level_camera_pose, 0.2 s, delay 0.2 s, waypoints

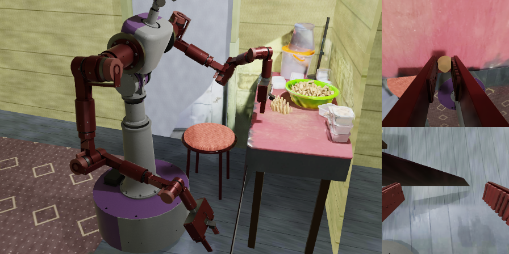R 90 1079 1001, 48 86 -18, -34 -1 -94, 92. L 364 730 1532, 1 100 -1, -34 0 -94, 15. Base. Head 47 47. Camera 804, 0 48 88, 100 0 0
R523770500548586482466499406092 L591682633501600499466500406015 B500500500 E500500

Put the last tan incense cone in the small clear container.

L591681634501600499468500405013 E499499
